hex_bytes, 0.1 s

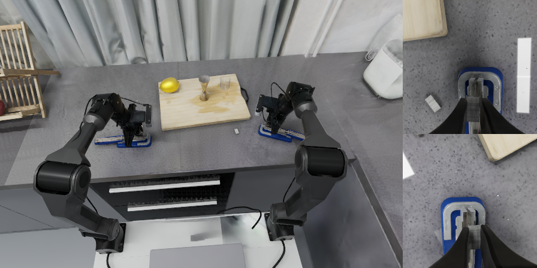R 262 718 542, -12 96 24, 30 -19 93, 11. L -239 717 492, 18 97 19, 3 19 -98, 11. Camera 781, -1 83 56, 100 1 0

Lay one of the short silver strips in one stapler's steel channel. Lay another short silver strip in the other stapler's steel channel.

8007FA8208017FD80BFFF8017FD81B800800800FFF
